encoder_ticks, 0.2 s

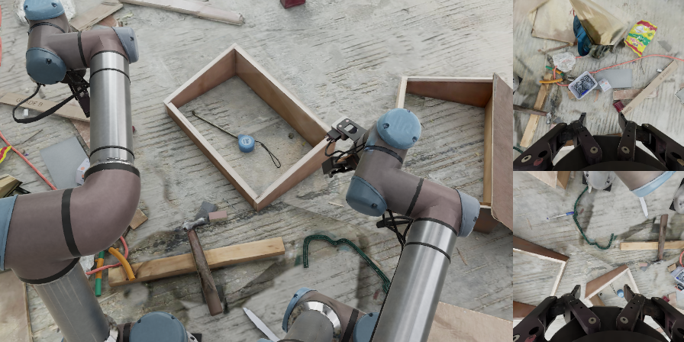R joints 65 -124 120 -100 -75 -32, 369 -188 325, 33 13 -93, -19 98 8, 88. L joints 101 -76 73 -87 -89 70, 562 480 336, 0 0 -100, 86 51 0, 69. Camera -289 24 1305, 56 1 -83, 1 -100 0
2793,635,3411,914,1194,1681,88,3194,1187,2874,1057,1030,2845,69

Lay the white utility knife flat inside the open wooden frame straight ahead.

2984,647,3503,853,1151,1765,88,3194,1187,2874,1057,1030,2846,69
